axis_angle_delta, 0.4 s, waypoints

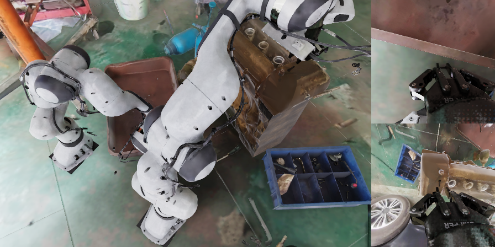R 509 -466 667, 25 -8 -96, 31 95 0, 26. L 176 -117 15, 12 21 -97, 87 -50 0, 28. Camera -146 -496 1198, 42 29 -86, 56 -83 0

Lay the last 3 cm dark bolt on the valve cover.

right position: -0.2 0.0 1.8; rotation: 0.70 0.54 0.47 0.4; gripper: 2.6
left rotation: -0.42 0.91 0.08 0.1; gripper: 0.0
